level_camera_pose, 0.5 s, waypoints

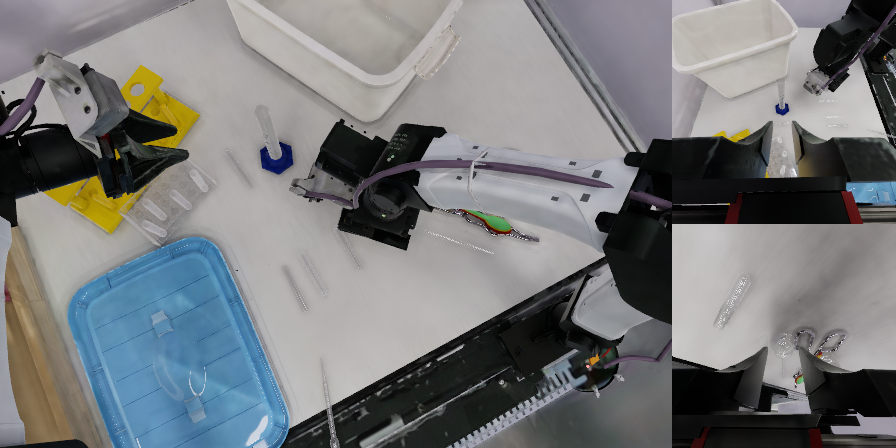R 99 733 161, -5 100 2, 29 0 96, 50. L -191 544 215, 83 35 45, 48 -1 -88, 33. Camera 757, 1 98 21, 100 -1 0
R525683290495600502529500596050 L452636304583535545548499412033

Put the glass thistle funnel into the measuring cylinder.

R525683290495600502529500596000 L452636304582535545548499412034
